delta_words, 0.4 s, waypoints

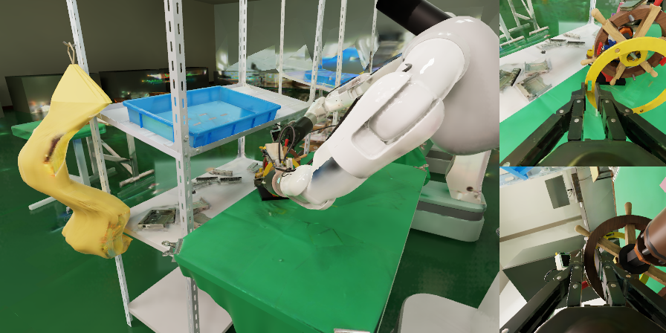R 96 316 1003, -55 20 -81, 29 96 4, 16. L 55 387 896, -15 36 92, 98 -5 18, 14. Camera 551, 0 35 94, 100 0 0

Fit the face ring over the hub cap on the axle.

R tipaway 0 close 16 L right 7 up 15 away 27 tipaway 7 cw 2 tipleft 9 close 14
